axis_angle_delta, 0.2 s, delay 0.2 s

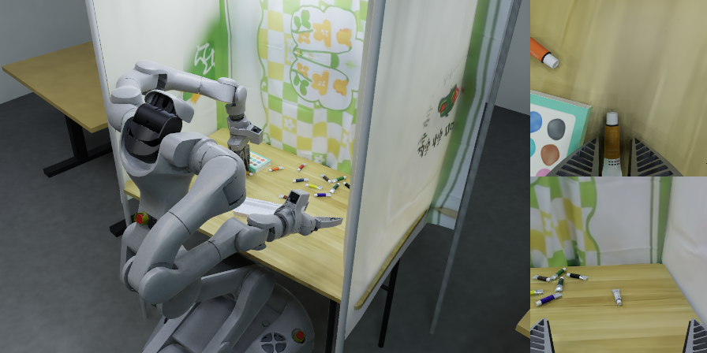R 356 -264 167, 93 -2 -37, -2 -100 0, 119. L 540 231 24, 8 -5 -100, -97 -22 -7, 26. Camera -808 -994 1235, 64 53 -56, 64 -77 0

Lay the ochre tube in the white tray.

right gripper: 11.9
left position: 0.2 -0.2 -0.9; rotation: -0.83 -0.55 -0.12 0.5; gripper: 1.4
